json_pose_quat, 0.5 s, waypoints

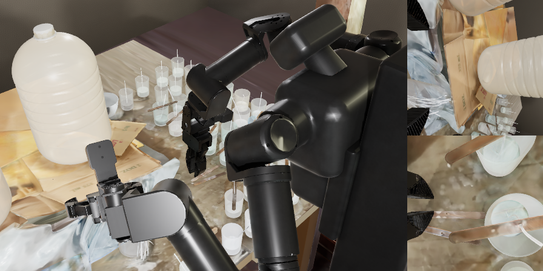R 411 17 18, 0 7 -100, -100 9 0, 17. L 263 447 316, 76 -30 -57, -36 -93 0, 105. Camera -464 849 1114, 56 -55 -62, -71 -71 0
{"right": {"position": [0.411, 0.017, 0.018], "rotation": [0.026, -0.674, 0.738, 0.025], "gripper": 0.017}, "left": {"position": [0.263, 0.447, 0.316], "rotation": [0.085, 0.871, -0.165, 0.454], "gripper": 0.105}}

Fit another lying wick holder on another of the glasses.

{"right": {"position": [0.398, 0.018, 0.024], "rotation": [0.027, -0.674, 0.738, 0.024], "gripper": 0.018}}
